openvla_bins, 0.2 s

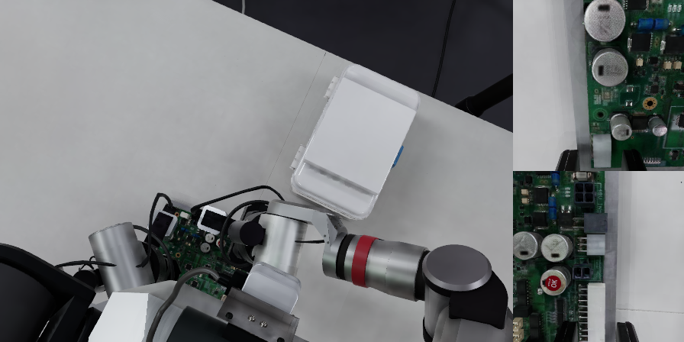R -15 121 1125, -22 7 97, 36 -92 15, 26. L -192 180 1116, 0 15 99, 93 35 -5, 27. Camera 1166, 0 -16 -99

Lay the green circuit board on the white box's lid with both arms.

128 128 129 128 128 128 77 128 128 130 128 128 128 78
